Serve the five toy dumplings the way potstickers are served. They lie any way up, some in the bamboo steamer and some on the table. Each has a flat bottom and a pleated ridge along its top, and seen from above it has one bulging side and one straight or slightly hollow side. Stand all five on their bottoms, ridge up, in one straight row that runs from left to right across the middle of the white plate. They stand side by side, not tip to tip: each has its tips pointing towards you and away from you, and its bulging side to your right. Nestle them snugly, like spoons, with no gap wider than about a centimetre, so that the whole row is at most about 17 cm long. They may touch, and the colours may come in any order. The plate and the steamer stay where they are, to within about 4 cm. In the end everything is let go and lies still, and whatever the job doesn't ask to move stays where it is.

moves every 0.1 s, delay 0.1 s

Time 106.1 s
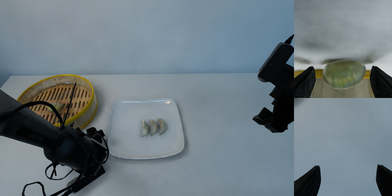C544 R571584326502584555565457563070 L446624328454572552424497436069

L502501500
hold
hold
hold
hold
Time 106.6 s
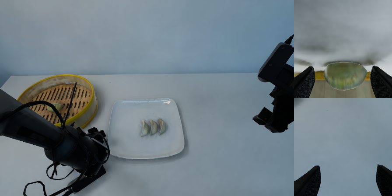C544 R571584326502584555565457563070 L447624328454573552423497436070

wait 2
L497494496499499502500
L495487491498498504500
L494477486493496503500
L493469484489494502500
L490473485484493499500
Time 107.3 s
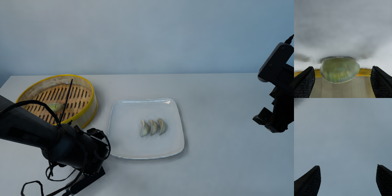C544 R571584326502584555565457563070 L447621325452574547424492435070

L487480486480491497500
L489488489479492493500
L494492491479494490500
L500495494481497486500
L504497496482499483500
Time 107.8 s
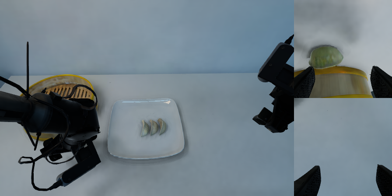C544 R571584326502584555565457563070 L445615320457588520429481432070

L509498502486500480505
L512499507490501479505
L511499508494501484500
L508497509498501488500
L504497510500500490500
